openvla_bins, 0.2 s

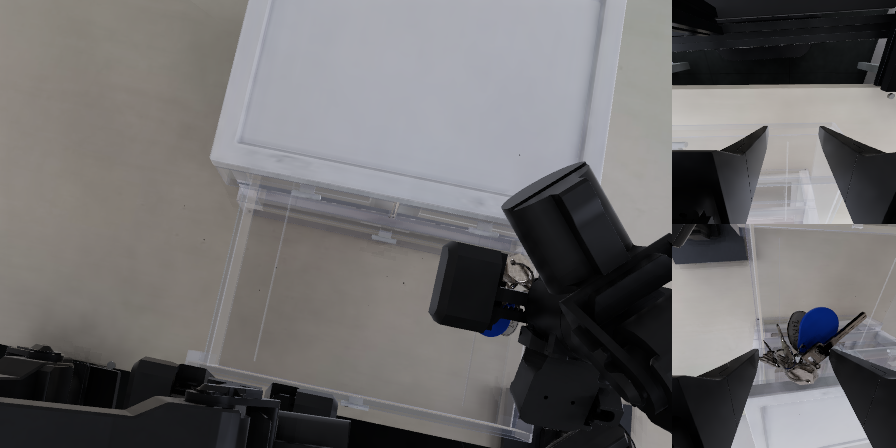R 160 59 622, -10 -2 99, -97 -21 -10, 62. L -96 170 734, -2 4 100, -98 -20 -1, 47. Camera 869, 0 -19 -98

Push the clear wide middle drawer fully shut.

128 128 128 128 128 128 166 130 129 130 128 128 128 144
